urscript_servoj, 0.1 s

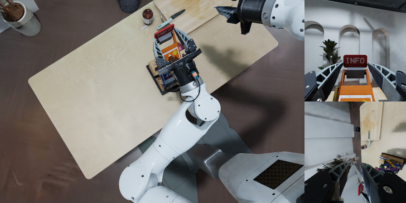R joints 75 -55 -62 -114 -112 -29 -15, 514 -138 440, 75 13 -65, -65 4 -75, 24. L joints 44 -60 -21 -114 -41 5 70, 531 20 381, 97 -5 22, -5 -100 2, 65. Camera 304 207 903, 14 -9 -99, -52 -85 0
servoj([1.3009, -0.9642, -1.0801, -1.9941, -1.9485, -0.5078, -0.2704]) # right
rq_move(178) # right
servoj([0.7710, -1.0534, -0.3609, -1.9974, -0.7212, 0.0924, 1.2148]) # left
rq_move(44) # left

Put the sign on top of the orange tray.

servoj([0.7707, -1.0534, -0.3612, -1.9980, -0.7225, 0.0937, 1.2152]) # left
rq_move(157) # left
